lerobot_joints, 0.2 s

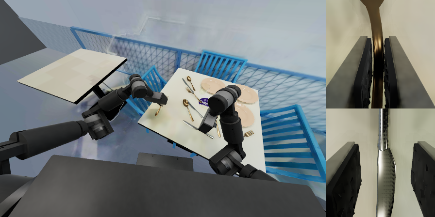R joints 136 -115 62 88 7 -138 -20, 411 -212 62, 0 0 -100, -88 47 0, 27. L joints -131 -98 145 -82 -29 84 -44, 565 63 55, 24 -36 -90, -34 -90 27, 6. Torso joints 497. Base. Head 6 54. Camera 152 8 603, 56 6 -82, 10 -99 0
{"right_j1.pos": 135.7, "right_j2.pos": -114.6, "right_j3.pos": 61.5, "right_j4.pos": 88.2, "right_j5.pos": 7.4, "right_j6.pos": -138.2, "right_j7.pos": -19.6, "right_grip.pos": 32, "left_j1.pos": -131.1, "left_j2.pos": -97.7, "left_j3.pos": 145.5, "left_j4.pos": -81.9, "left_j5.pos": -28.6, "left_j6.pos": 84.4, "left_j7.pos": -43.8, "left_grip.pos": 7, "t1.pos": 496.8, "forward.pos": 0.0, "left.pos": 0.0, "turn_left.pos": 0.0, "pan.pos": 5.7, "tilt.pos": 54.4}

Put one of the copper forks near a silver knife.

{"right_j1.pos": 135.7, "right_j2.pos": -114.6, "right_j3.pos": 61.5, "right_j4.pos": 88.2, "right_j5.pos": 7.4, "right_j6.pos": -138.2, "right_j7.pos": -19.6, "right_grip.pos": 30, "left_j1.pos": -127.6, "left_j2.pos": -105.9, "left_j3.pos": 155.1, "left_j4.pos": -78.2, "left_j5.pos": -22.3, "left_j6.pos": 82.1, "left_j7.pos": -53.9, "left_grip.pos": 0, "t1.pos": 496.8, "forward.pos": 0.0, "left.pos": 0.0, "turn_left.pos": 0.0, "pan.pos": 5.7, "tilt.pos": 54.3}
